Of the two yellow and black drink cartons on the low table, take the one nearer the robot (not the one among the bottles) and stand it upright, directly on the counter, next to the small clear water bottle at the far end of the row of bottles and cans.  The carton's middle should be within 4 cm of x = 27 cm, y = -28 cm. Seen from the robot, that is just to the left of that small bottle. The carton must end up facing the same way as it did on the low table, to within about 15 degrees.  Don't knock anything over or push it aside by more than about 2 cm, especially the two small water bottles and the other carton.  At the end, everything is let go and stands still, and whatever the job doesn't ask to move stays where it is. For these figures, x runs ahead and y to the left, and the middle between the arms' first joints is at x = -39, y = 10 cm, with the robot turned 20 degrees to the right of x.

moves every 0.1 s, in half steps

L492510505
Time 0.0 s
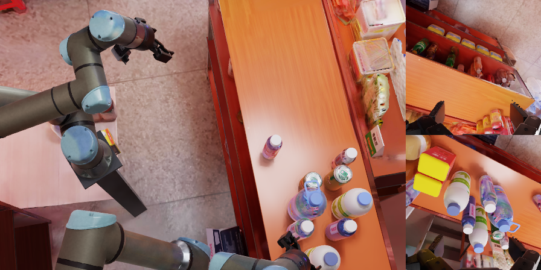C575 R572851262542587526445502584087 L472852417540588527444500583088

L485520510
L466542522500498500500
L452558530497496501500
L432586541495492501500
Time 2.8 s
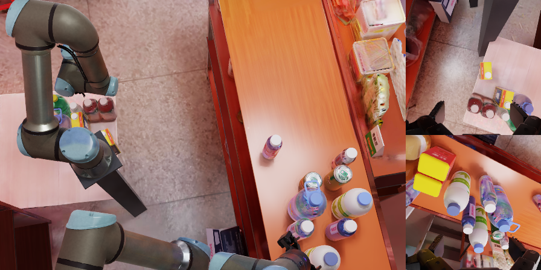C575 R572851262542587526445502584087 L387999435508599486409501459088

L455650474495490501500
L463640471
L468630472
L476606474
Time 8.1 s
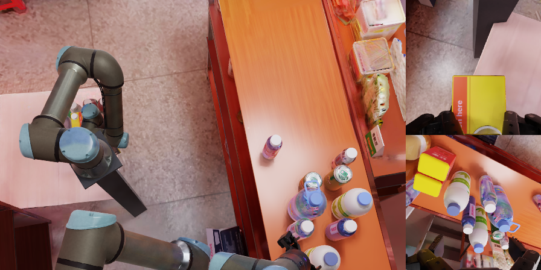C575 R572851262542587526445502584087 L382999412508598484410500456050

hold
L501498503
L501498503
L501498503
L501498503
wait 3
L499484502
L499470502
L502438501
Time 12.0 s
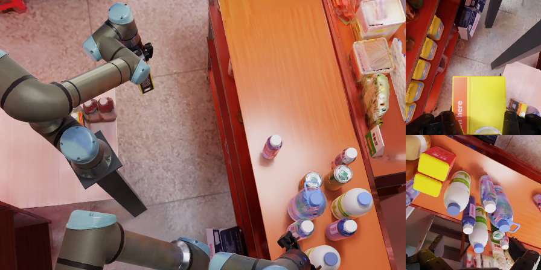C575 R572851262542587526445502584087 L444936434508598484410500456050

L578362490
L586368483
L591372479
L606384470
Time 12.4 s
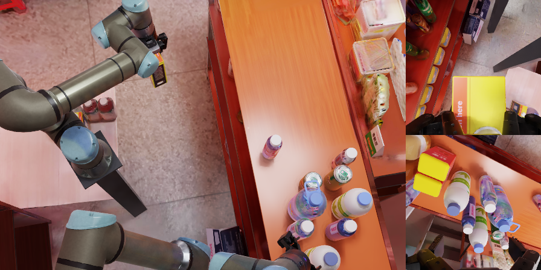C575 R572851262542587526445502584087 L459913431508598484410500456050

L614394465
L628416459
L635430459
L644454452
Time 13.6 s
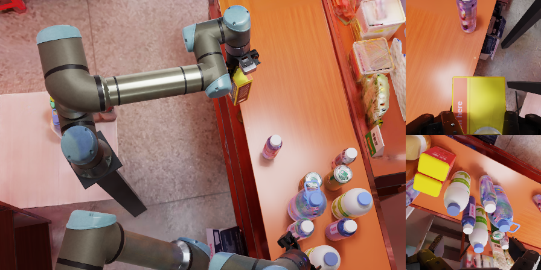C575 R572851262542587526445502584087 L535897406508598484410500456051

L647518440
L646520437
L646522437
L645522435
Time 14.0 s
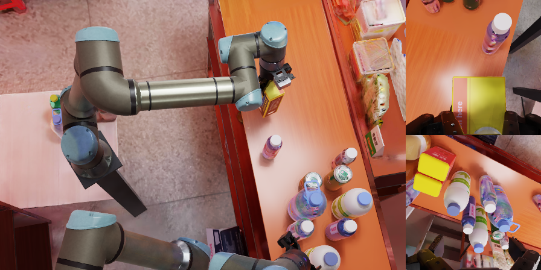C575 R572851262542587526445502584087 L561900395508598484410501456051

L642524433
L639526429
L640526427
L629526430
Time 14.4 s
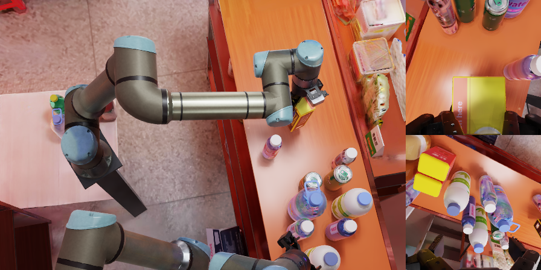C575 R572851262542587526445502584087 L586904382508598484410501456051

L619526436
L592524445
L579520453
L552514468
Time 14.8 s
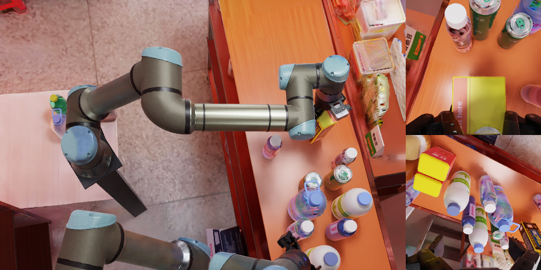C575 R572851262542587526445502584087 L602908373508598484410501456051

L539512477
L517506487
L510504492
hold
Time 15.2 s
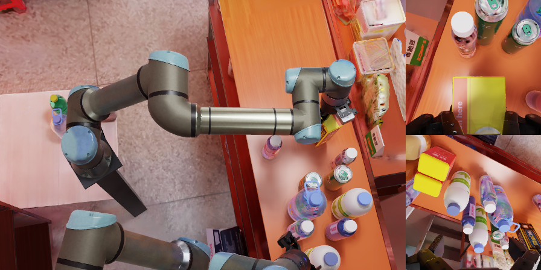C575 R572851262542587526445502584087 L605909371508598484410501456051

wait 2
L505502491
L509504484
L517510471
L523516460
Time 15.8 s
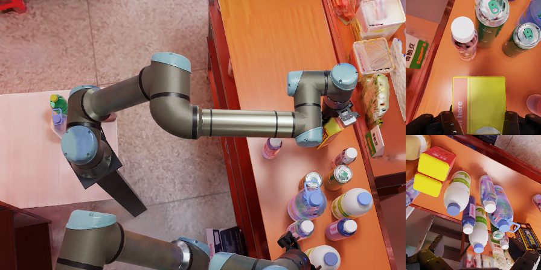C575 R572851262542587526445502584087 L607910368508598484410501456051

L523524460
L519528467
L513528482
L510524487
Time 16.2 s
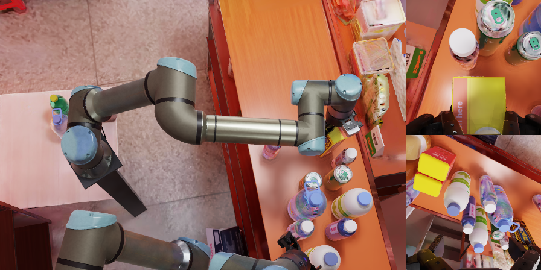C575 R572851262542587526445502584087 L611915363508598484410501456051

L505518496
L502518497
L501510498
L500506500
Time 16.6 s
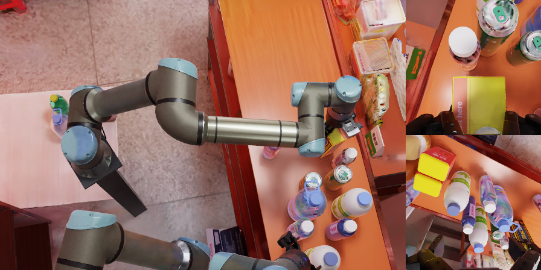C575 R572851262542587526445502584087 L611917362508598484410501456051

hold
hold
hold
L500498500500500500537
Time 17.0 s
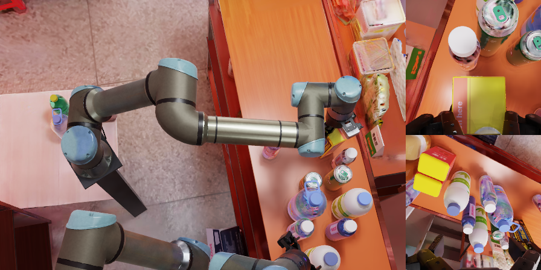C575 R572851262542587526445502584087 L611917362508598484410501456051

L500498500500500500537
L500498500500500500537
L500496500500500500530
L499490502502500501518
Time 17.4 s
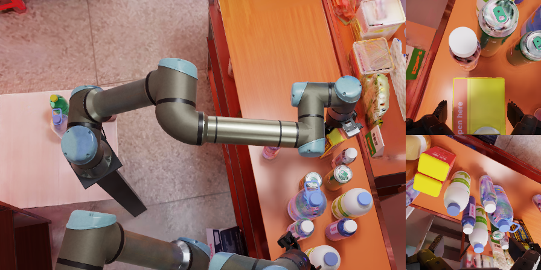C575 R572851262542587526445502584087 L611917362508598484410501456085

L496482502501500503506
L492460505
L487444506
L471422513
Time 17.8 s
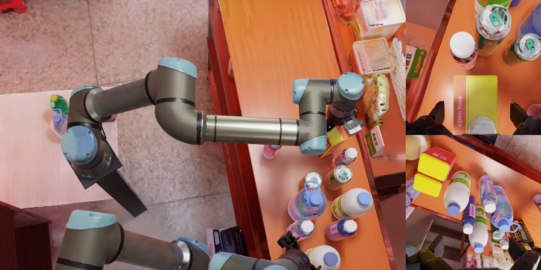C575 R572851262542587526445502584087 L609910363507599485410500456088

L460408516
L445408514
L437420512
L439436508
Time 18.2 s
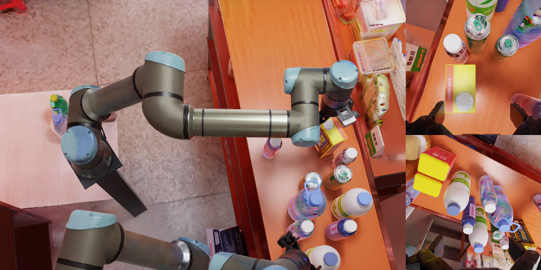C575 R572851262542587526445502584087 L600894365507599485410500456088

L447448508
L465468505
L474478505
L487490502
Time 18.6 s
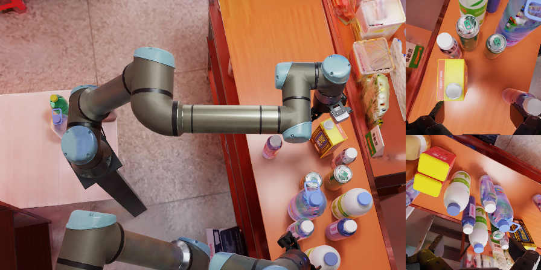C575 R572851262542587526445502584087 L594888366507599485410500456088

L492496502
hold
hold
hold
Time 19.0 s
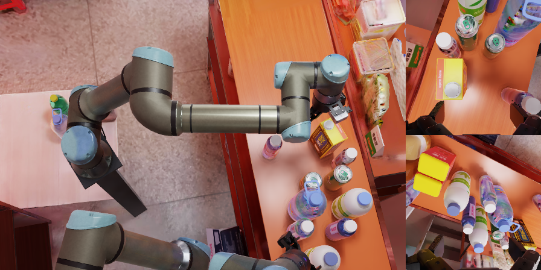C575 R572851262542587526445502584087 L594888366507599485410500456088

hold
hold
hold
hold
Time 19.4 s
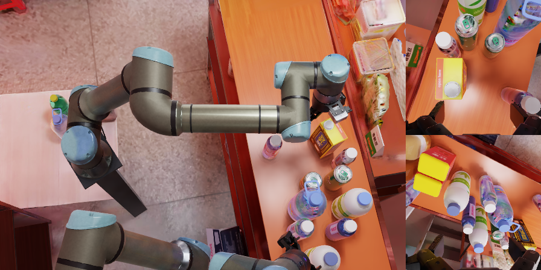C575 R572851262542587526445502584087 L594888366507599485410500456088

hold
hold
hold
hold
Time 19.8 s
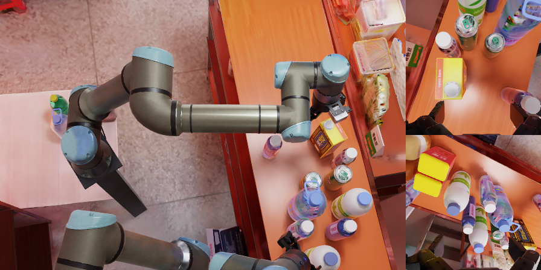C575 R572851262542587526445502584087 L594888366507599485410500456088

done
